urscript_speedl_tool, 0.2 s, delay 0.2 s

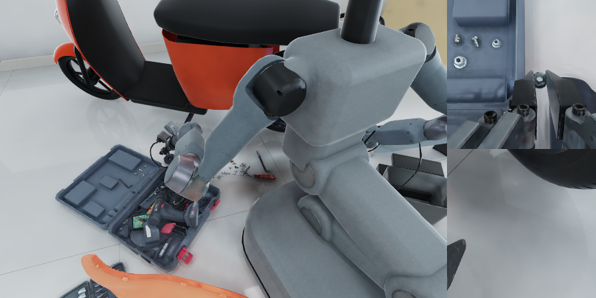R 469 935 1005, -55 60 58, 73 0 69, 101. L -308 923 879, -59 74 33, 49 -1 87, 10. Camera 1033, 0 71 70, 100 0 0

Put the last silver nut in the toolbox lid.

speedl(in_tool([0.000, 0.000, 0.000, 0.00, 0.00, 0.00]), a=5) # right
rq_move(0) # right
speedl(in_tool([-0.015, -0.097, 0.115, -0.26, 0.01, 0.30]), a=5) # left
rq_move(255) # left
